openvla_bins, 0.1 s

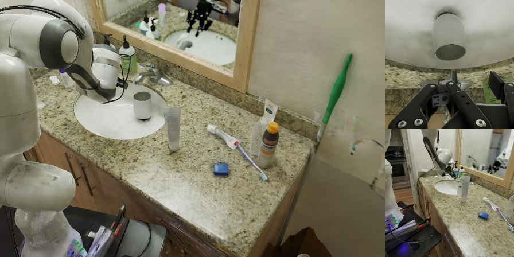R -295 -181 1413, 28 16 95, -85 -42 33, 50. Camera 952, 0 -70 -71

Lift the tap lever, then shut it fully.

134 119 125 126 128 127 146
